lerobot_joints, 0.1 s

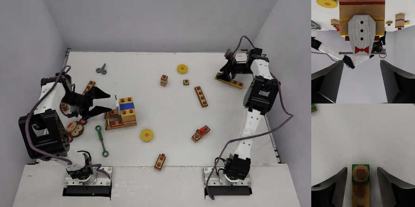R joints -20 150 126 -50 -57 -70, 556 -358 39, 40 76 -51, 89 -45 3, 53. L joints 14 89 64 -68 46 -81, 276 227 180, 12 -70 -71, 98 17 -1, 68. Camera -167 21 965, 49 -1 -87, 0 -100 1
{"right_j1.pos": -19.5, "right_j2.pos": 149.5, "right_j3.pos": 126.2, "right_j4.pos": -50.3, "right_j5.pos": -57.2, "right_j6.pos": -70.3, "right_grip.pos": 57, "left_j1.pos": 14.5, "left_j2.pos": 88.8, "left_j3.pos": 64.3, "left_j4.pos": -68.3, "left_j5.pos": 45.7, "left_j6.pos": -80.5, "left_grip.pos": 74}

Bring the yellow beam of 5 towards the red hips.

{"right_j1.pos": -19.5, "right_j2.pos": 151.9, "right_j3.pos": 126.6, "right_j4.pos": -49.6, "right_j5.pos": -57.4, "right_j6.pos": -69.2, "right_grip.pos": 45, "left_j1.pos": 14.5, "left_j2.pos": 88.8, "left_j3.pos": 64.3, "left_j4.pos": -68.3, "left_j5.pos": 45.7, "left_j6.pos": -80.5, "left_grip.pos": 74}
